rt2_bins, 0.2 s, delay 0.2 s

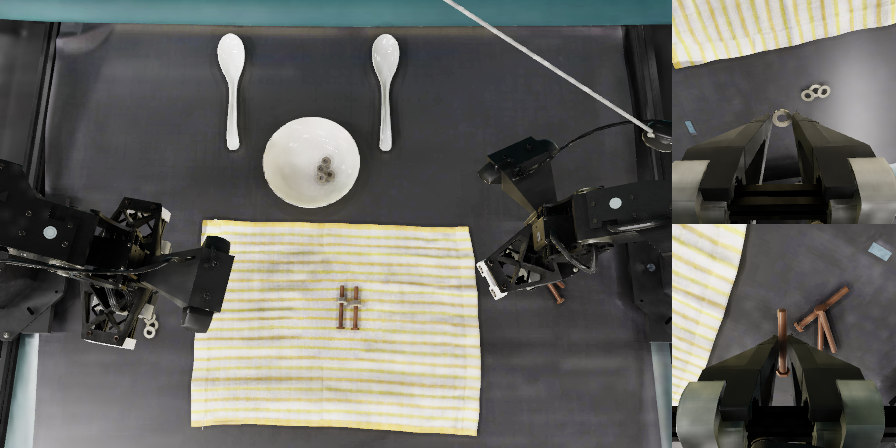R -6 -227 63, 0 0 -100, 43 -90 0, 4. L -44 233 98, -1 0 -100, -99 17 1, 14. Camera -162 6 797, 27 1 -96, 2 -100 -1

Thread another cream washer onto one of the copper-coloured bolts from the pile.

0 128 129 137 144 127 141 255 130 118 135 128 128 132 255
